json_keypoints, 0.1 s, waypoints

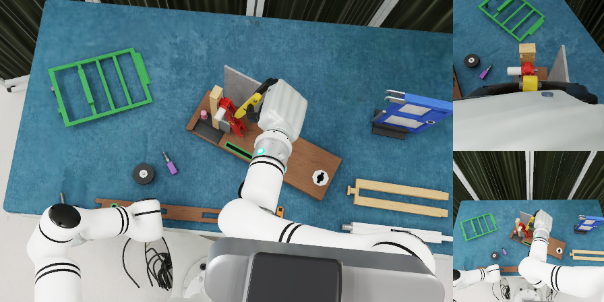R 475 -8 325, 27 61 -75, 91 -41 0, 11, tips -9 85 130, -8 121 136, -15 90 84, -33 89 79, -52 94 76. L 239 441 9, 52 29 -80, -49 87 -1, 14, tips -7 74 133, -5 113 140, 6 84 87, 23 85 82, 42 91 79. Camera 202 15 1118, 21 2 -98, 10 -99 0
{"right": {"points": [442.2, -80.8, 414.2, 460.9, -1.5, 324.7, 489.4, -14.4, 324.8], "thumb": [-9.2, 84.6, 129.6], "index": [-7.5, 120.7, 136.0], "middle": [-14.6, 89.6, 84.0], "ring": [-32.6, 89.0, 79.3], "little": [-51.7, 94.3, 76.5]}, "left": {"points": [176.5, 406.8, 105.7, 231.0, 456.3, 9.3, 247.7, 426.6, 9.6], "thumb": [-7.2, 73.9, 133.2], "index": [-5.0, 112.8, 139.6], "middle": [5.5, 83.8, 86.6], "ring": [23.4, 85.1, 81.9], "little": [41.8, 91.1, 78.9]}}

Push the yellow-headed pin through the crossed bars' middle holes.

{"right": {"points": [442.2, -81.2, 413.8, 465.8, -3.9, 324.5, 484.1, -12.0, 324.6], "thumb": [-9.2, 84.0, 129.8], "index": [-7.5, 120.5, 135.9], "middle": [-14.6, 89.6, 84.1]}, "left": {"points": [177.0, 408.4, 125.2, 235.4, 452.1, 29.4, 245.2, 434.7, 29.6], "thumb": [-7.2, 73.8, 133.2]}}
